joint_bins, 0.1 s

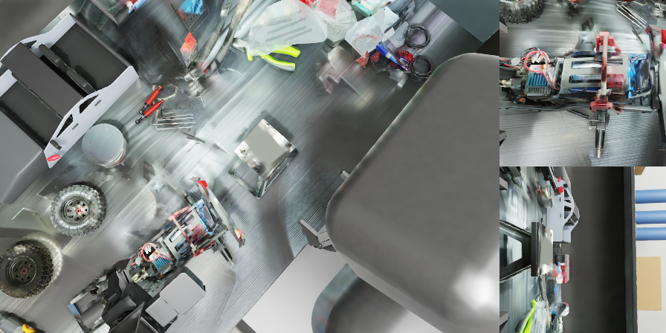R joints 32 -21 54 -86 23 -40 -70, 130 -52 100, 100 1 0, 1 -100 0, 106. L joints 109 86 59 -145 -1 35 -16, 238 256 97, 32 -29 -90, -93 5 -35, 90. Camera 138 107 898, 13 -14 -98, -74 -67 0

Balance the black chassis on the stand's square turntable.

128 128 128 128 128 128 128 254 125 131 131 131 132 128 119 216
